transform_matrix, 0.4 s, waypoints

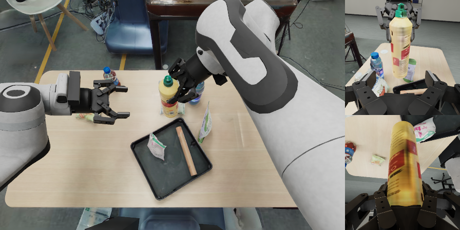R 522 5 364, -25 65 -71, -94 -35 1, 51. L 486 138 349, 22 -91 -35, -97 -24 3, 85. Camera 223 -32 895, 38 3 -92, 8 -100 -1
right matrix: 0.243 -0.937 -0.252 0.522 -0.672 -0.350 0.652 0.005 -0.699 0.011 -0.715 0.364; gripper: 0.051
left matrix: 0.116 -0.970 0.215 0.486 -0.333 -0.242 -0.911 0.138 0.936 0.034 -0.351 0.349; gripper: 0.085

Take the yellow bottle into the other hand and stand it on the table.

right matrix: 0.229 -0.946 -0.231 0.518 -0.672 -0.325 0.665 0.028 -0.704 0.003 -0.710 0.381; gripper: 0.011
left matrix: 0.076 -0.972 0.222 0.493 -0.305 -0.235 -0.923 0.119 0.949 0.002 -0.314 0.350
